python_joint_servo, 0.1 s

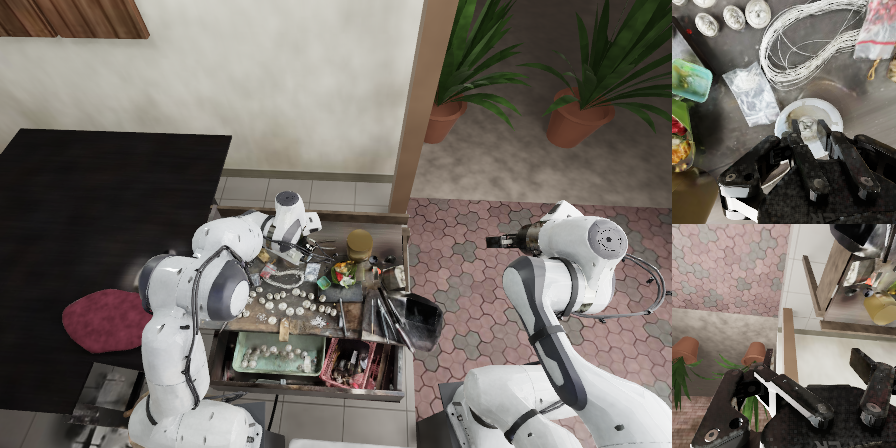R joints -5 -63 -6 -160 -1 126 -11, 349 -429 406, 49 1 -87, 0 100 1, 88. L joints -13 31 -9 -114 7 144 5, 562 140 42, 0 0 -100, 56 83 0, 27. Camera -85 38 1240, 54 -3 -84, -9 -100 -2
right.servo_j([-0.089, -1.103, -0.111, -2.787, -0.017, 2.199, -0.189])
right.gripper.move(0.088)
left.servo_j([-0.227, 0.534, -0.161, -1.995, 0.125, 2.516, 0.092])
left.gripper.move(0.027)

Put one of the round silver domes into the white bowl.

left.servo_j([-0.226, 0.555, -0.161, -1.971, 0.129, 2.515, 0.127])
left.gripper.move(0.017)
